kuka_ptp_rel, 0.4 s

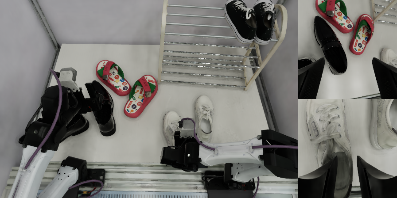R joints 80 79 38 -44 53 75, 147 -125 76, 80 -7 -60, 0 -99 11, 33. L joints -13 40 53 -40 -1 -17, 237 249 284, 88 -19 -44, -7 -96 27, 87. Camera -170 26 975, 50 1 -86, 2 -100 0

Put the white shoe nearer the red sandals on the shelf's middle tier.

R: PTP_REL {A1 0.20, A2 -0.33, A3 -0.42, A4 0.13, A5 0.17, A6 0.08}
R: GRIP(0.0)
